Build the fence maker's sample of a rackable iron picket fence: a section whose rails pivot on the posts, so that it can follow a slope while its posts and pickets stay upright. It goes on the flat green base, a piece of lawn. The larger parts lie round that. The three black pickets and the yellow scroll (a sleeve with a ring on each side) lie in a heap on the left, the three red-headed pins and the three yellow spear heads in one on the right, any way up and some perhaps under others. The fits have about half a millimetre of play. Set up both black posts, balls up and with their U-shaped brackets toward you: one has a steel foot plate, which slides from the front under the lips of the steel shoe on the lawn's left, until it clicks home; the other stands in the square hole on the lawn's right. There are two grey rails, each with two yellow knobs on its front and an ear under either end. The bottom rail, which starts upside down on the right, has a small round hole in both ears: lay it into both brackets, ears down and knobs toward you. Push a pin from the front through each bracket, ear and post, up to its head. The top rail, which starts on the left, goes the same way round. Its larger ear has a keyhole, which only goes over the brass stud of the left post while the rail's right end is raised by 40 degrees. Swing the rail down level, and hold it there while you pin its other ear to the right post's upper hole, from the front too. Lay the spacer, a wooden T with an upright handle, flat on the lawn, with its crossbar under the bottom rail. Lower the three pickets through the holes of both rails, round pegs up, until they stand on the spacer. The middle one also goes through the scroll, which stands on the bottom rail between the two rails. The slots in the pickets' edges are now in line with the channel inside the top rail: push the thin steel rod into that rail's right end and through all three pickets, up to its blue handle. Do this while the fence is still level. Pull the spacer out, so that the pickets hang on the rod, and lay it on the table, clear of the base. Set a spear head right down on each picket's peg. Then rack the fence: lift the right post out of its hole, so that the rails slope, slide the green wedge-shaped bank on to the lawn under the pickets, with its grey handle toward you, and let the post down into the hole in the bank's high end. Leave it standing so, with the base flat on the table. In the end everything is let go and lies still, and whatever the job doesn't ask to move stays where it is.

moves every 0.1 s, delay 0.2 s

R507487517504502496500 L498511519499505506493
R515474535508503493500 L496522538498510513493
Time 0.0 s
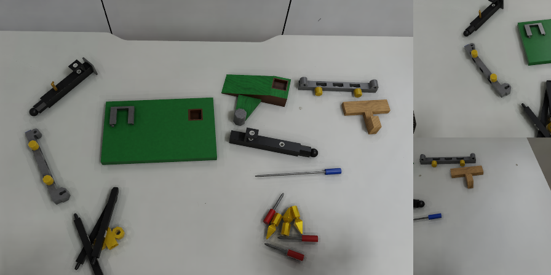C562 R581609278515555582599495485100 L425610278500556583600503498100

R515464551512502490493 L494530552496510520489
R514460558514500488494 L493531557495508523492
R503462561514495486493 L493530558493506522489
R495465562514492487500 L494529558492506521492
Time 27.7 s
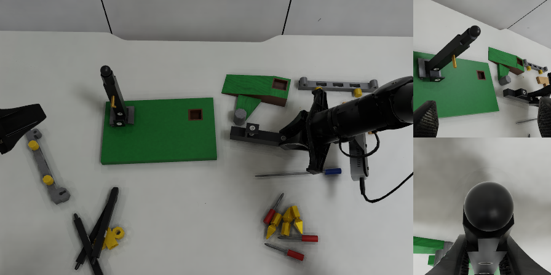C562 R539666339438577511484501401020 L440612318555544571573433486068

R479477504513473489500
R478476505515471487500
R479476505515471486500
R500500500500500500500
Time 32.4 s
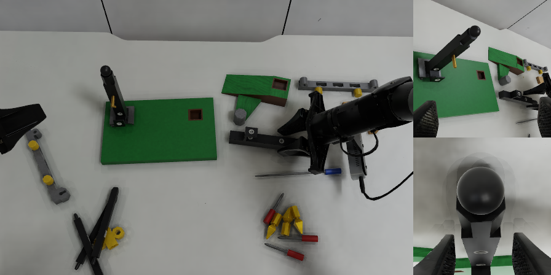C562 R539671339433574506487496401039 L440612318555544571573433486068

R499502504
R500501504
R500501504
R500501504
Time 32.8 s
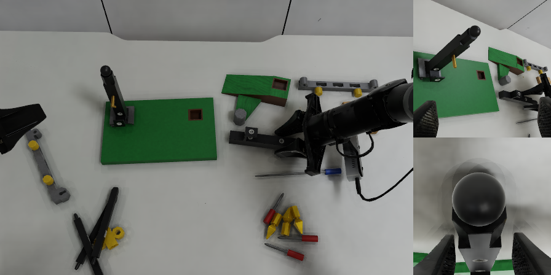C562 R538672339433574506487496401039 L440612318555544571573433486068

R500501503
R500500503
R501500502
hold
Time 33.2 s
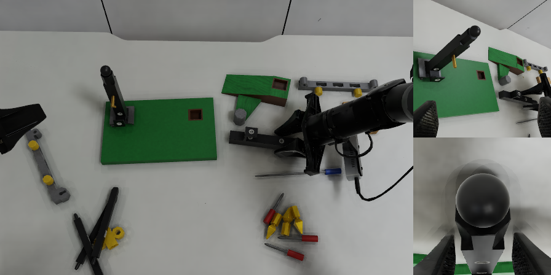C562 R538673339434575507487497401039 L440612318555544571573433486068

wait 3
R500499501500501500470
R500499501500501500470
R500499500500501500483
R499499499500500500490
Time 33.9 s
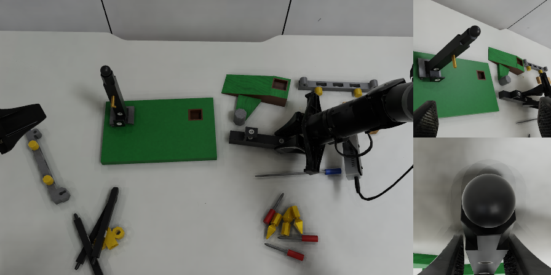C562 R538673340434575508486498401023 L440612318555544571573433486068

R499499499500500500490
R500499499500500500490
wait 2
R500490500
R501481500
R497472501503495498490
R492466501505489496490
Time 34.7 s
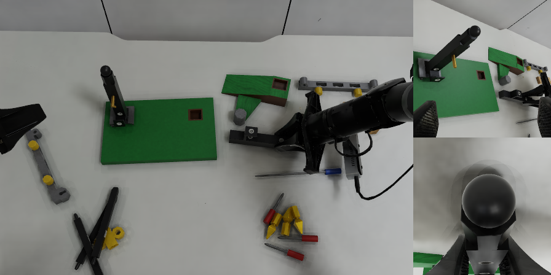C562 R538672340435575508486498401020 L440612318555544571573433486068

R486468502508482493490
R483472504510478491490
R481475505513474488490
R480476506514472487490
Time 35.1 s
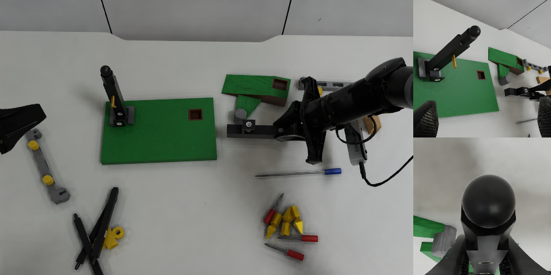C562 R536663342439579506497506400020 L440612318555544571573433486068

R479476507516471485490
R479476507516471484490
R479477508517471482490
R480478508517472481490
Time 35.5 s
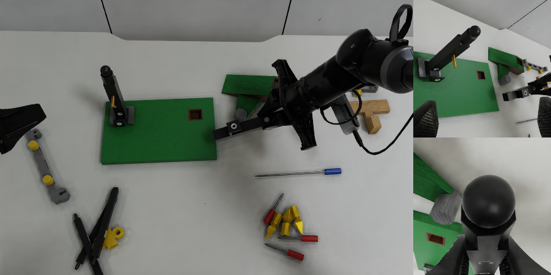C562 R528657344450587503530520407020 L440612318555544571573433486068

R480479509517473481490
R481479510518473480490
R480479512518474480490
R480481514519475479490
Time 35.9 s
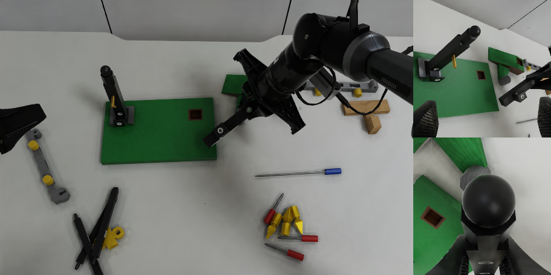C562 R518650347468595508566528430020 L440612318555544571573433486068

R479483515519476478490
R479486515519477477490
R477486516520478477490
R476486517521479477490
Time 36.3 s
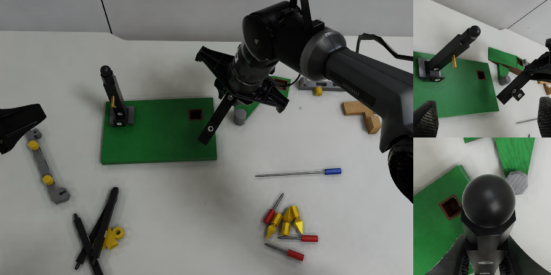C562 R510645350484597519586523455020 L440612318555544571573433486068

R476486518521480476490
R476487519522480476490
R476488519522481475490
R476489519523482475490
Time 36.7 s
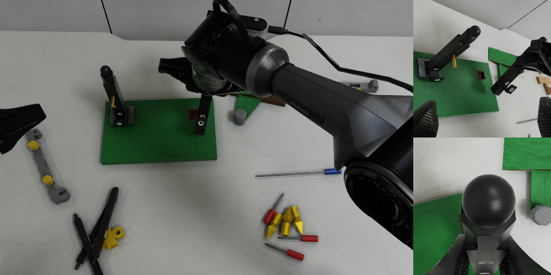C562 R500642354499592538598507484020 L440612318555544571573433486068

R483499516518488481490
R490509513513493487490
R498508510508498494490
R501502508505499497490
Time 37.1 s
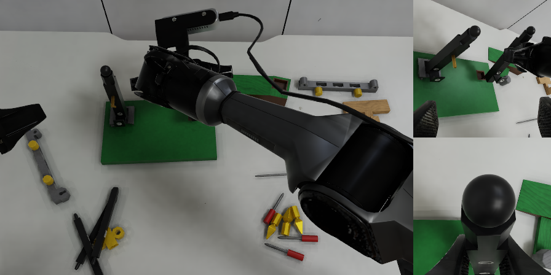C562 R491642357510581557599485504020 L440612318555544571573433486068

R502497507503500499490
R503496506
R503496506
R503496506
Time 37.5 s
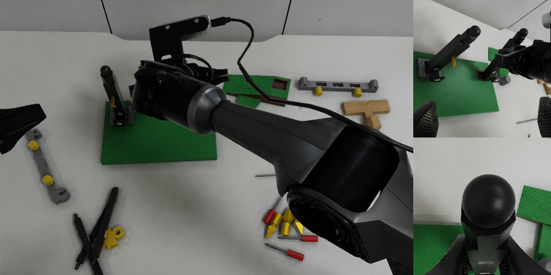C562 R491644358512579560598481505020 L440612318555544571573433486068

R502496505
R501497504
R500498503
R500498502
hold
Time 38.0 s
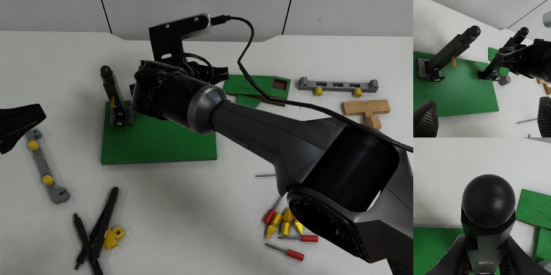C562 R491644359512578561598480505020 L440612318555544571573433486068

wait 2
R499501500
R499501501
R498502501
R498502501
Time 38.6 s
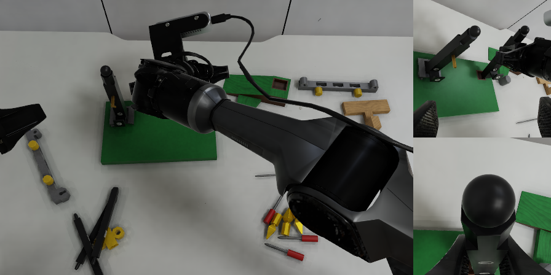C562 R491644360512578562598481505020 L440612318555544571573433486068

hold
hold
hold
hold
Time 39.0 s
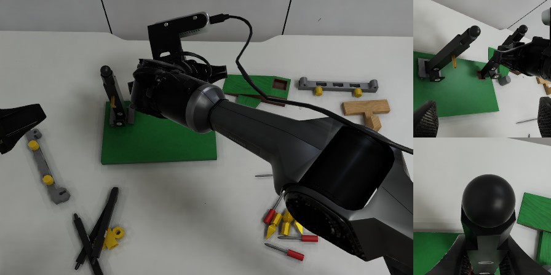C562 R491644360512578562598481505020 L440612318555544571573433486068

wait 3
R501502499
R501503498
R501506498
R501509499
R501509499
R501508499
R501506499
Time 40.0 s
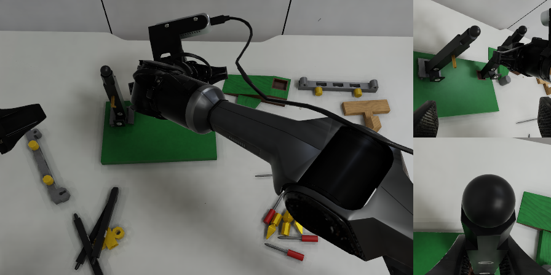C562 R491645360512578562598481504020 L440612318555544571573433486068

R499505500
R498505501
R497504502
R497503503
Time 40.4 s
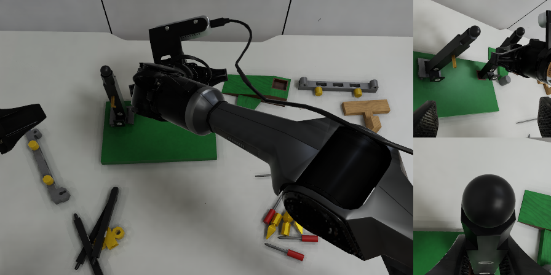C562 R491646360513578562598481504020 L440612318555544571573433486068

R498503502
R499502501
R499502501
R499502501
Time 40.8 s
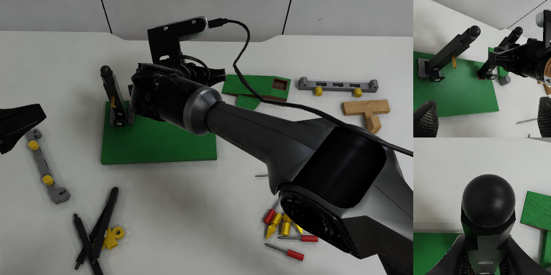C562 R490647360512578562598481504020 L440612318555544571573433486068

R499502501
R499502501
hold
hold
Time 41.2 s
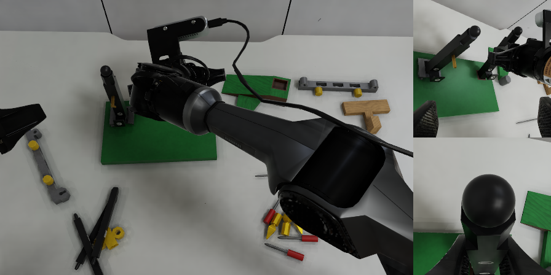C562 R490647360512578562598481505020 L440612318555544571573433486068

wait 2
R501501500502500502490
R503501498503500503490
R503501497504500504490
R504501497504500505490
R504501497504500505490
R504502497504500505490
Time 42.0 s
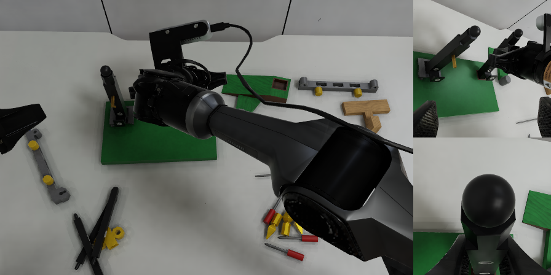C562 R490647360511576564599483504020 L440612318555544571573433486068

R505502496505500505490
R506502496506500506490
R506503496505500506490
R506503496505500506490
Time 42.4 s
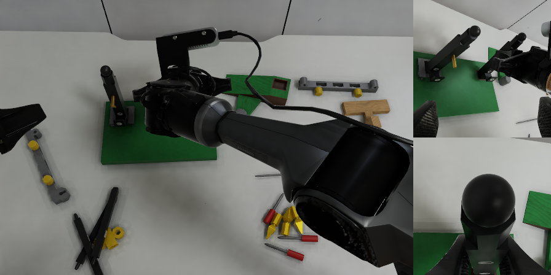C562 R492647358506573568599489503020 L440612318555544571573433486068

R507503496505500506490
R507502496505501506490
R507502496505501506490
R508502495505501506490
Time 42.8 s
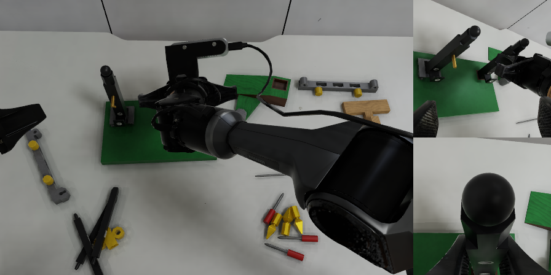C562 R493648357502570572600494503020 L440612318555544571573433486068

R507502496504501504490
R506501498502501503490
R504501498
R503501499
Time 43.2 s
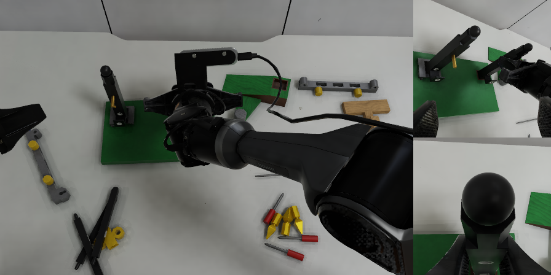C562 R494648356498566575600499503020 L440612318555544571573433486068

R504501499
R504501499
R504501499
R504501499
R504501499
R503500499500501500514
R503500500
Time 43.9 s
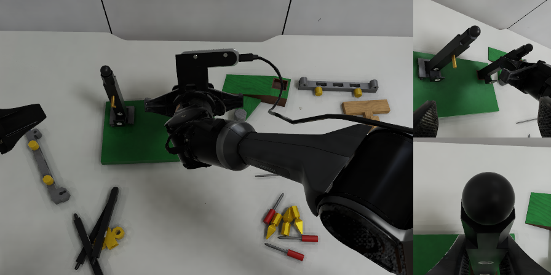C562 R494648356498565576600500503020 L440612318555544571573433486068

R502499500501501500510
R501498499
R502490487
R503482475
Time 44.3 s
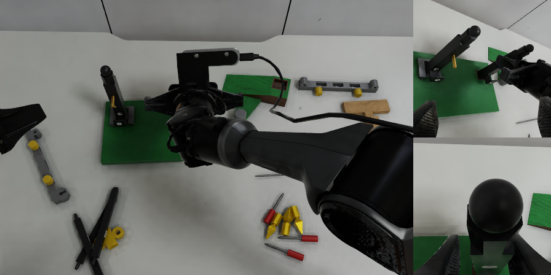C562 R494648357497565576600501503032 L440612318555544571573433486068

R515483472494499500500
R526485474488498502500
R543498485482495508500
R555510494479493513500
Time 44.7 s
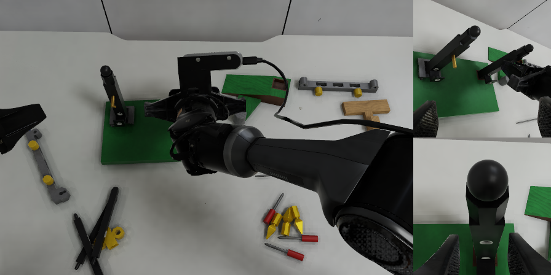C562 R496645351495568573600502505033 L440612318555544571573433486068

R561517500484494517500
R559518501491495520500
R558516502498498519500
R535508500503500512500
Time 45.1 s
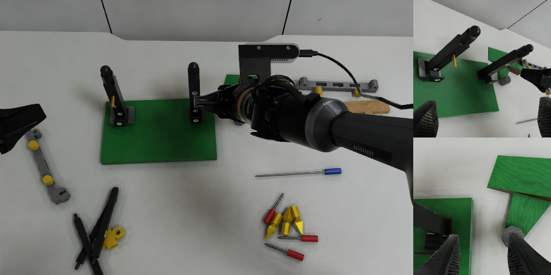C562 R515648350482580558598518506033 L440612318555544571573433486068

R534506501508502510500
R541507503515506505500
R555511506521510501500
R566513510524514490500
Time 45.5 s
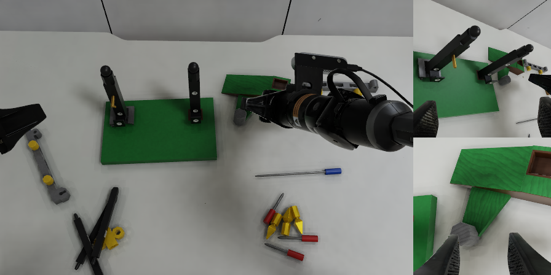C562 R530653351469576558594533506033 L440612318555544571573433486068

R566516509524515481500
R560517511520513473500
R556517515517512469500
R537514516510508477500
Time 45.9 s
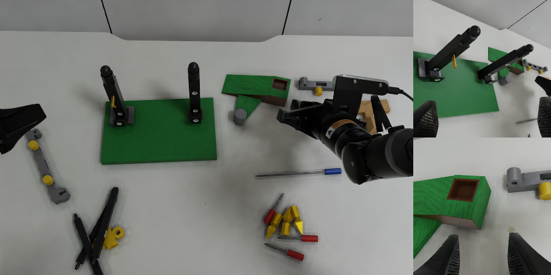C562 R550659354485561578597524500033 L440612318555544571573433486068

R519511517505504487500
R506504513503502495500
R502500507
R501499502
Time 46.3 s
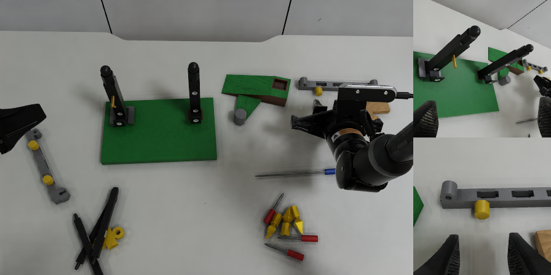C562 R561664359504554584600502494033 L440612318555544571573433486068

hold
hold
hold
hold
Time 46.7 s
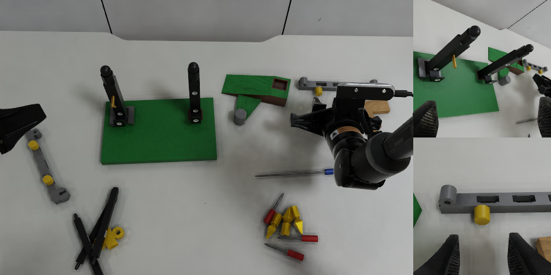C562 R561665360504553585600502494033 L440612318555544571573433486068

hold
hold
hold
hold
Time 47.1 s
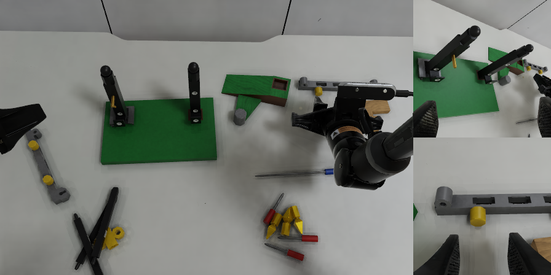C562 R562664360505552585600501493033 L440612318555544571573433486068

hold
R499504510
R498507518
R499508518
R500511515499499500500
R501512512
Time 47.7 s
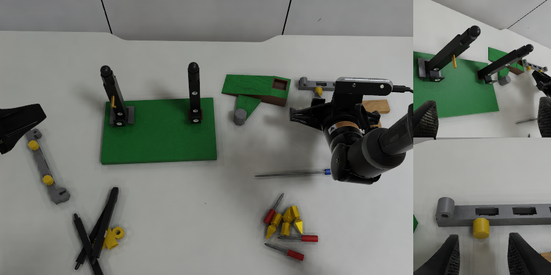C562 R561665364505550586600501493033 L440612318555544571573433486068

R501511510
R500509508
R499509506
R500509506
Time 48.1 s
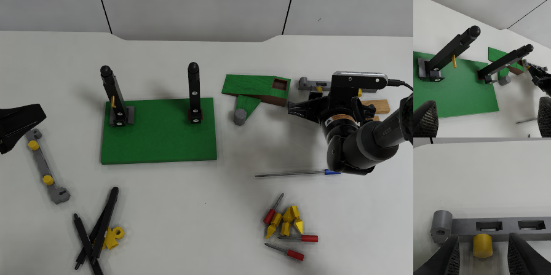C562 R561667369505550587600501493033 L440612318555544571573433486068

R500509505
R500509505
R500508504
R500507502
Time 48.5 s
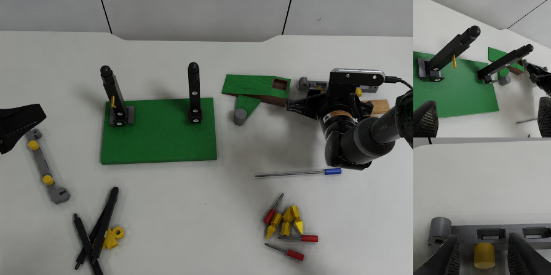C562 R561668372505550587600501493033 L440612318555544571573433486068

R500506500
R500505499
R500505498
R500505498
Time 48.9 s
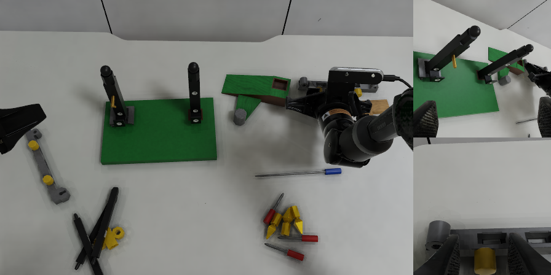C562 R561669373505550586600501493033 L440612318555544571573433486068

R500504498
R500503499
hold
hold
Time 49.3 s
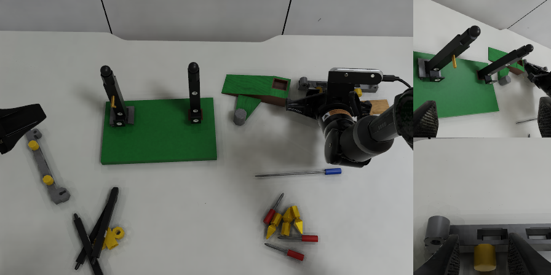C562 R561670372505551586600501494033 L440612318555544571573433486068

hold
hold
R500500500500500500473
R500500500500500500473
R500500500500500500486
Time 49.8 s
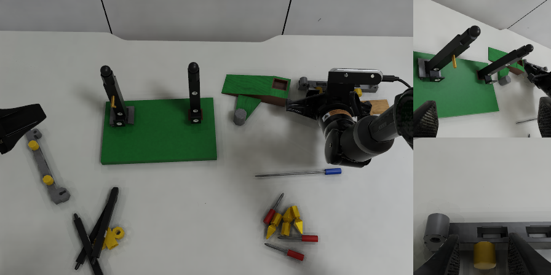C562 R561670372505552585600501494026 L440612318555544571573433486068

R500499500500500500493
R500500500500500500493
R500500500500500500493
hold
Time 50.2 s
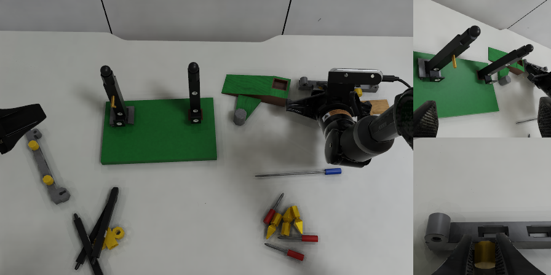C562 R561670372505552585600501494014 L440612318555544571573433486068

hold
R501491500
R501482500
R495471493498501504490
R489461488497502508490
R477461474493504517490
